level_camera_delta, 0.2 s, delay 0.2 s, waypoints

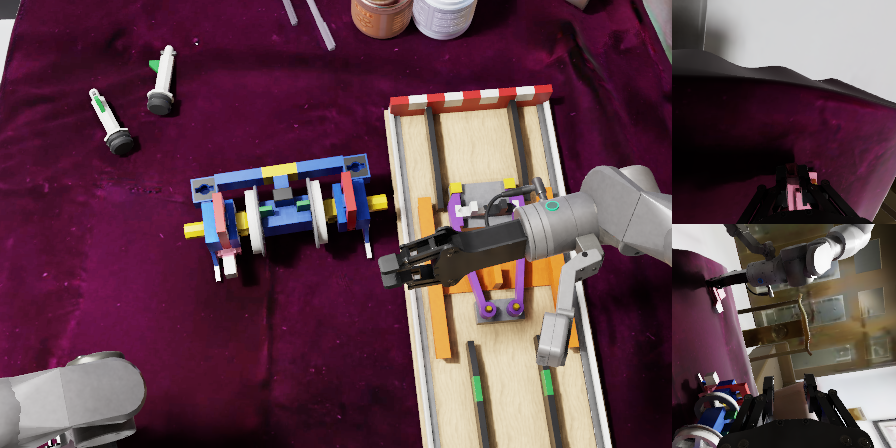R 57 875 240, -97 8 -23, -12 -98 16, 29. L -309 1093 88, -33 94 -9, -91 -34 -25, 11. Camera 1113, 0 95 32, 100 0 0

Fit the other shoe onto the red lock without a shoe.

R500500500500500500499 L502488500500500500489
